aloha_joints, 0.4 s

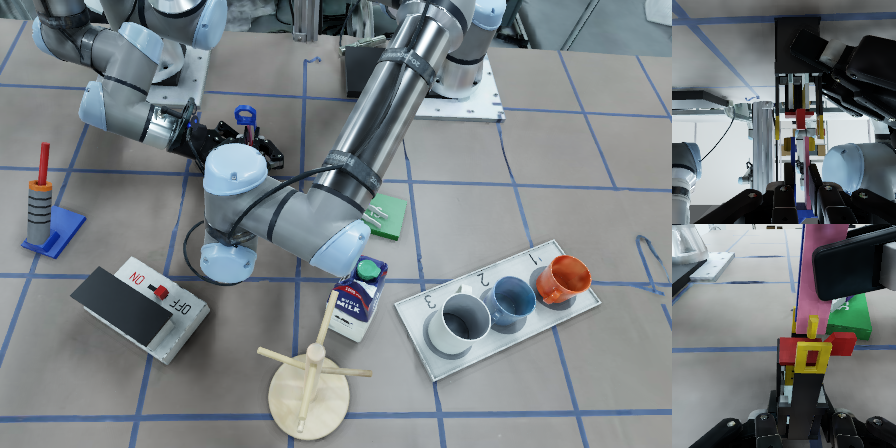R joints 70 -75 154 -140 -35 -126, 299 -104 29, 1 87 -50, 100 -1 0, 35. L joints -119 -143 -58 -142 63 -7, 313 -97 137, -98 2 -22, -2 -100 1, 15. Camera 881 -1 772, -51 8 -86, 2 100 8
[-2.080, -2.504, -1.019, -2.486, 1.097, -0.120, 0.17, 1.226, -1.302, 2.692, -2.444, -0.610, -2.191, 0.40]

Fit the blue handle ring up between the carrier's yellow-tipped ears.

[-2.080, -2.516, -1.017, -2.483, 1.099, -0.115, 0.00, 1.226, -1.302, 2.692, -2.444, -0.610, -2.191, 0.00]
